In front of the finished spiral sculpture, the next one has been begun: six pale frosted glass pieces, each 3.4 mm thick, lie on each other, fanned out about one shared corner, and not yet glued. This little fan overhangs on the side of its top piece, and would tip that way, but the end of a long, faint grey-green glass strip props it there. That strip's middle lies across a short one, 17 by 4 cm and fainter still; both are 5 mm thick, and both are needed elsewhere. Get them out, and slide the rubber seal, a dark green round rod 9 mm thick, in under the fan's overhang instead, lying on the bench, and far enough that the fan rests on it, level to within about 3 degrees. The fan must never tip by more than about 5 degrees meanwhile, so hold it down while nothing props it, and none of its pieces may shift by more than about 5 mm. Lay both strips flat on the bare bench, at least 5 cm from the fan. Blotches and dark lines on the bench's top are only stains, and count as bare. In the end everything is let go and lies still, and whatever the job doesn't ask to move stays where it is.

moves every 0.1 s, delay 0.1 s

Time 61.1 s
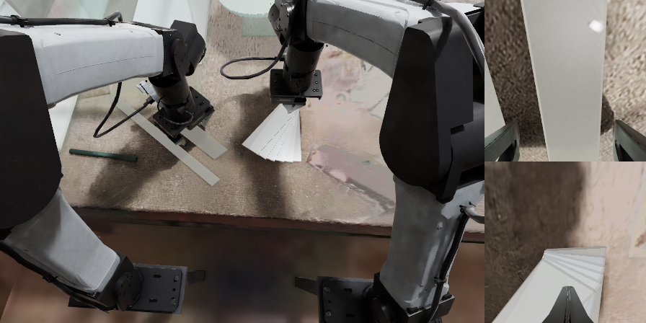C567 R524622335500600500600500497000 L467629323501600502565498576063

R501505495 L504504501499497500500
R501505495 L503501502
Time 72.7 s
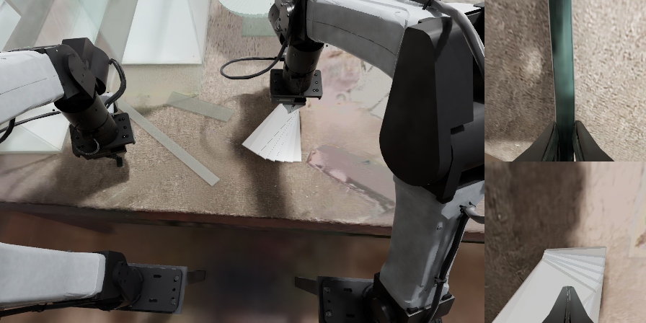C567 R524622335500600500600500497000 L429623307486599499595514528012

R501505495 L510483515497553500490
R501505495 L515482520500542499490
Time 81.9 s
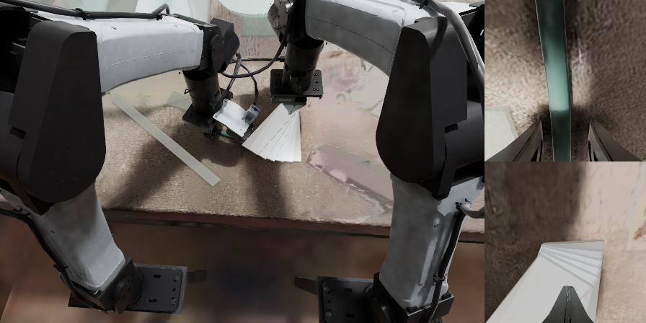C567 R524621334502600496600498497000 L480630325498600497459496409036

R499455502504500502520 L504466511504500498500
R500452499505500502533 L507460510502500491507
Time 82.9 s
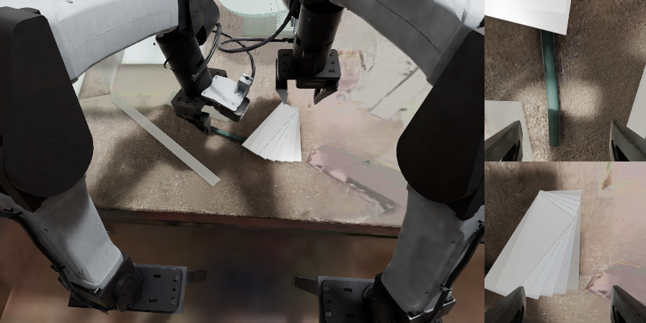C567 R526604329502600494600498497059 L484615321520596481458491410059

R500478503506500502500 L505469509504500487500
R499480503505500502500 L504473509504499489500
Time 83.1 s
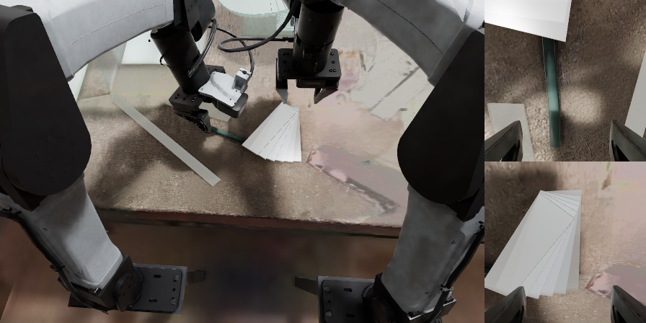C567 R526603329502600494600498497059 L484612321525595479457491410059

R499485503504500501500 L504477509505499491500
R500494501 L503479509505499493500
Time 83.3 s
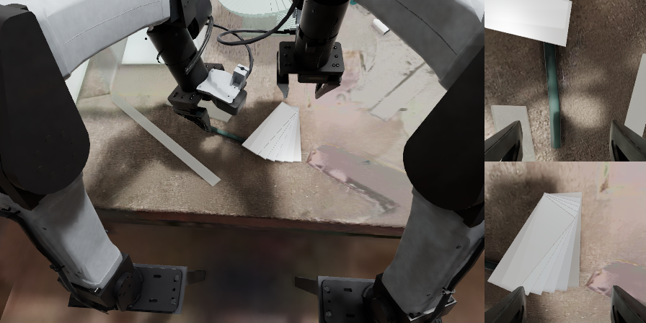C567 R526599329501600498600499497059 L485611321527594478457492410059

L501480509506499494500
L501481510506499495500
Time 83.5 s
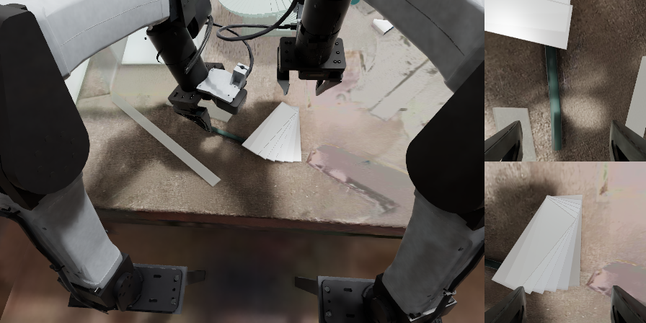C567 R526598330500600499600500497059 L485611321528593478457492410059

L501481510506499495500
L501483508505499496500
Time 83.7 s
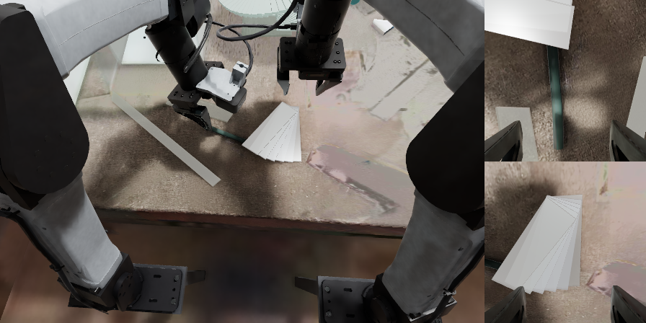C567 R526598330500600499600500497059 L485610322529593479457494410059

L500487504504499497500
L500493502
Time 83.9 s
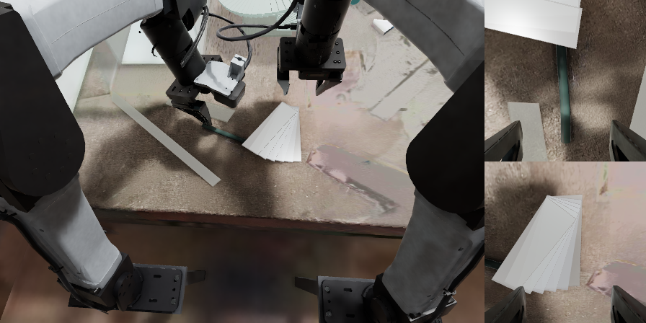C567 R526598330500600499600500497059 L486608323532593482457497410059

L500498500
hold
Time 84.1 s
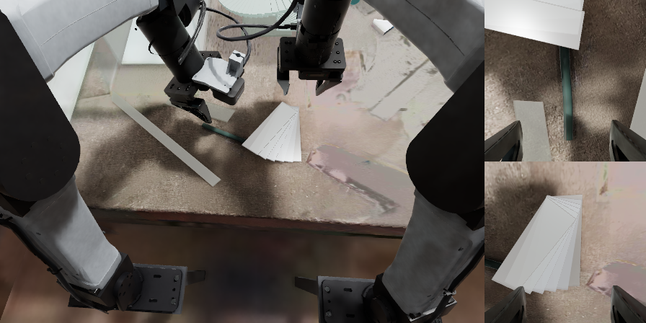C567 R526598330500600499600500497059 L486606324533593483458499409059

hold
hold
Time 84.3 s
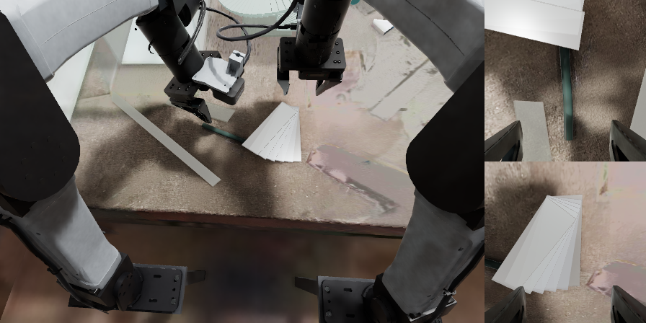C567 R526598330500600499600500497059 L486606324533593483458499409059

hold
hold
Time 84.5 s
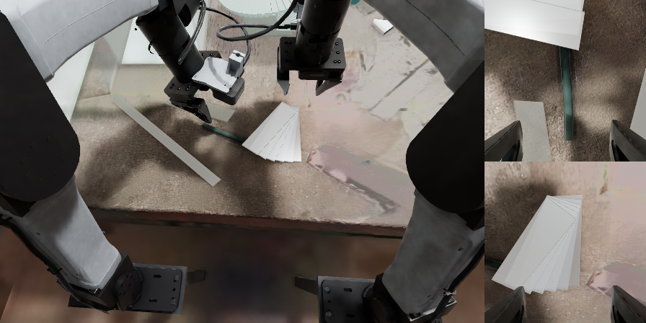C567 R526598330500600499600500497059 L486606324533593483458499409059

hold
hold
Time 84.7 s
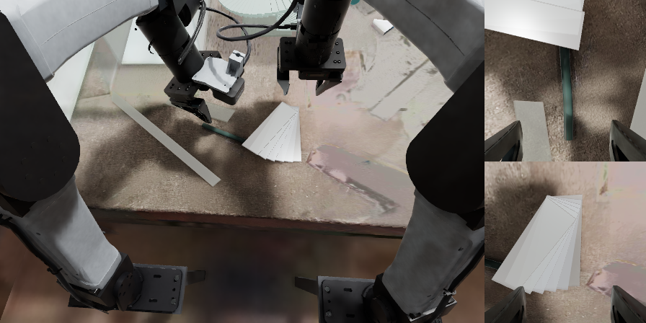C567 R526598329500600499600500497059 L486606324533593483458499409059

hold
hold
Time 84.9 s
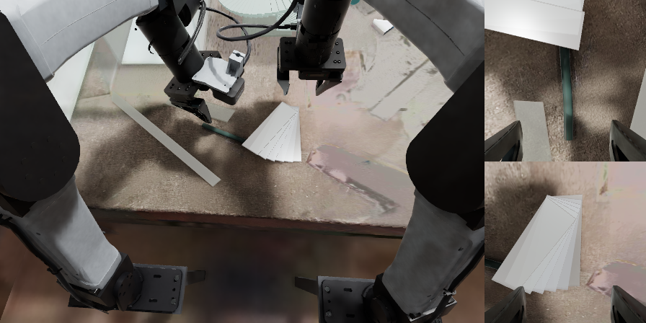C567 R526598329500600499600500497059 L486606324533593483458499409059

hold
hold
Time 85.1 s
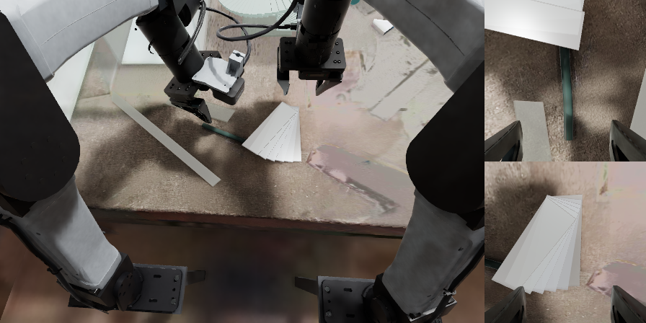C567 R526598329500600499600500497059 L486606324533593483458499409059

hold
hold
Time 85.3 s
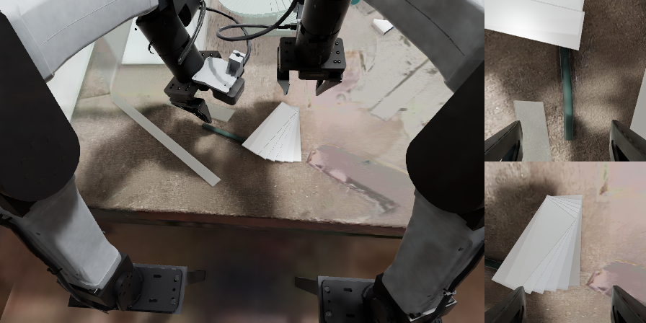C567 R526598329500600499600500497059 L486606324533593483458499409059

done
